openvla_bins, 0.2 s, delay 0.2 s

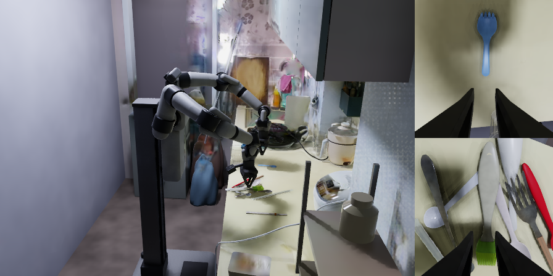R 200 227 1845, 2 94 34, -18 -33 93, 25. L 308 81 2111, 0 94 35, -28 33 -90, 25. Base. Camera 882, 0 -94 -34

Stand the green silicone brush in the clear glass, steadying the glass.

128 131 129 128 128 128 74 128 128 128 128 128 128 72 128 128 128
